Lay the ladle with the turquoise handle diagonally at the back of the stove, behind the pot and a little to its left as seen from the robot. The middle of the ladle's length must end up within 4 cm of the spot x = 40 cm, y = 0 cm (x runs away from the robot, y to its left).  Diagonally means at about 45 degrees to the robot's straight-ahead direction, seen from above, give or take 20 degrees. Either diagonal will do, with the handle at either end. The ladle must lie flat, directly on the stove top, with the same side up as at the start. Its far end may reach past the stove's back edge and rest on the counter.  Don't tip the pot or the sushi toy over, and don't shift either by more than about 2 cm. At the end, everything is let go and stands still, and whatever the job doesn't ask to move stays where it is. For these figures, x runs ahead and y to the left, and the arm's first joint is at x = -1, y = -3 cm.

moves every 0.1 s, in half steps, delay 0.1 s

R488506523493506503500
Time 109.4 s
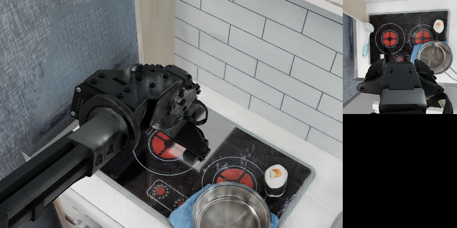C552 R501617334508595532421487560056

R478508547487512505500
R469516561484506503492
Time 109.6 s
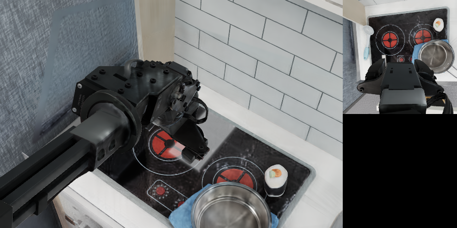C552 R500617336508595530426485565056

R465524562484504503492
R467524561484504503495
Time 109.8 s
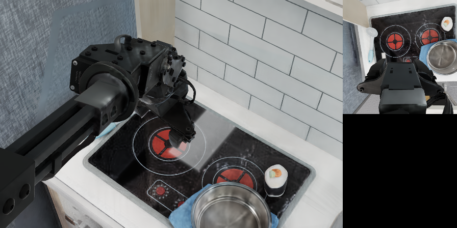C552 R497619342506597525428487568051

R481514538490500502500
R481518538492502501495
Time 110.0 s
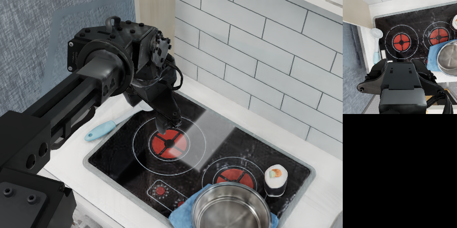C552 R494622348505598520430489570048

R476524547490508502495
R468532557486504503500
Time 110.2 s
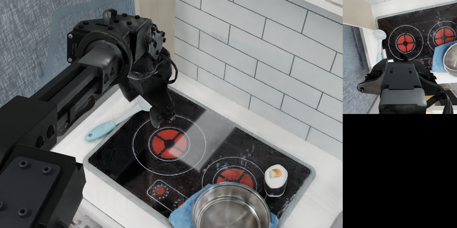C552 R492624352504598518432489573045

R480522534490500500500
R486526531492502500500
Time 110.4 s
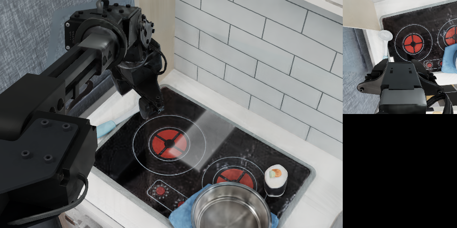C552 R489627357502599514433491574044

R486530535490506500500
R484534536488504500500
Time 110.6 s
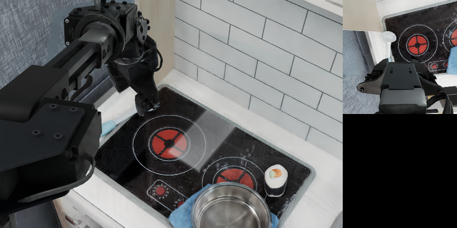C552 R488630360502599512435492576044

R485530527490502500500
R492518520
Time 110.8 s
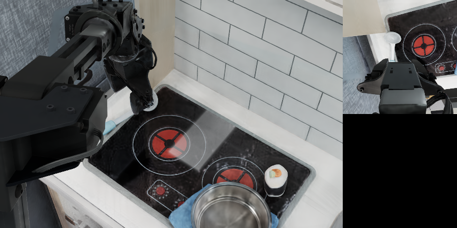C552 R486633363501600508437494577044

R494518513494502499500
R498514509494504501500
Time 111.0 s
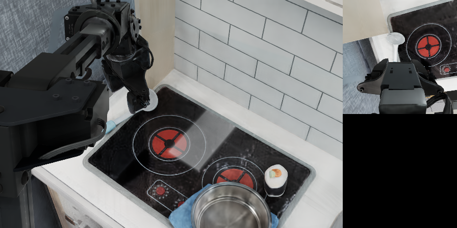C552 R485636365500600507437495578044

R501516506494504501500
R499512506494504501500
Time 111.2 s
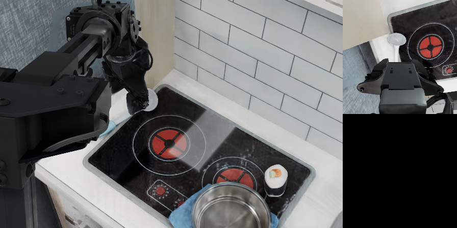C552 R485638366500600505438496578044

R499510506494504501500
R499510504494504501500
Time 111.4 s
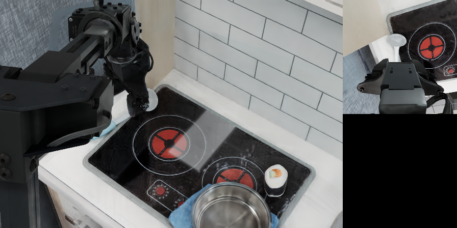C552 R485639366500600503439498579044

R499510504494504499500
R499506504
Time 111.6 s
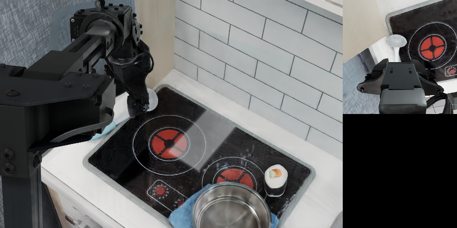C552 R485640366499600501440499580044

hold
hold
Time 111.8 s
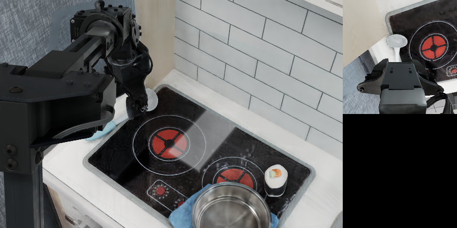C552 R484641367499600500441500581044

R500496502
R500496502
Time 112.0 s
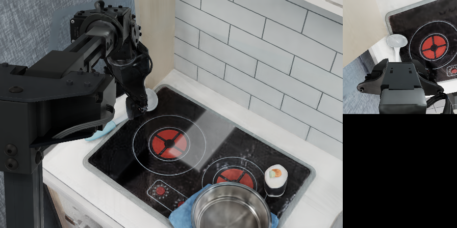C552 R484641367499600500441500581044

hold
hold
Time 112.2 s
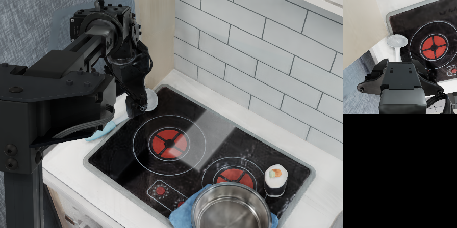C552 R484641367499600500441500581044

hold
R498520500
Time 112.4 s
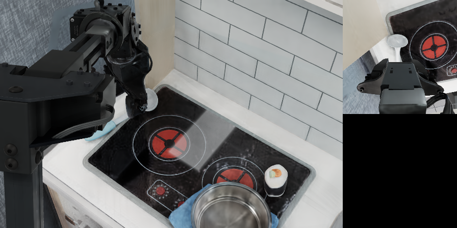C552 R484641367499600500441500581044

R496536503
R498542502
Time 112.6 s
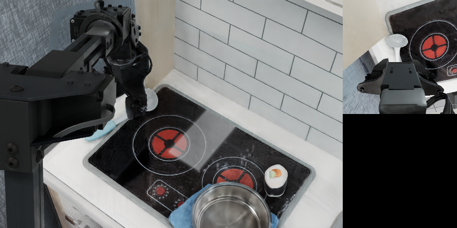C552 R484643367499600499441500581044

R498536500
R500526500
